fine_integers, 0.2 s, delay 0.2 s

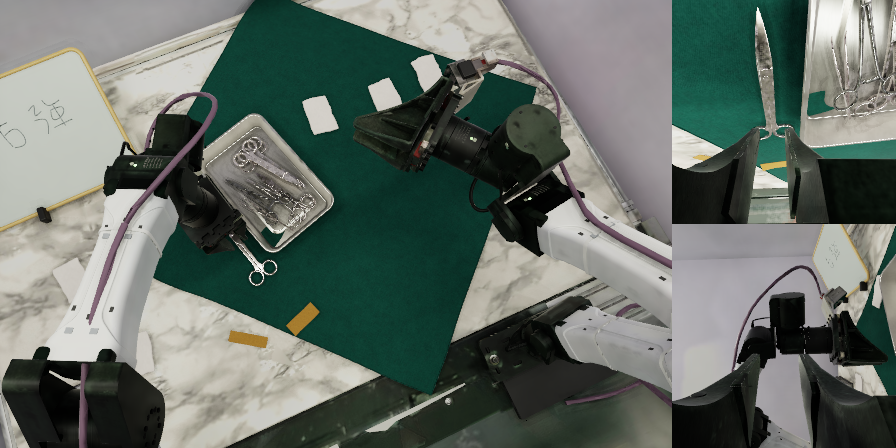R 366 -140 248, 80 60 -2, -2 -1 -100, 34. L 354 96 56, 1 -9 -100, 26 -96 9, 24. Camera 155 -2 774, 21 -9 -97, -40 -91 0
36642,-13984,24839,-14608,7303,-7119,3401,35442,9596,5551,30215,3925,-74,2425

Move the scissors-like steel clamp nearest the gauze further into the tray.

36650,-13974,24854,-14607,7299,-7119,3440,35536,9851,5262,30186,4143,19,2450
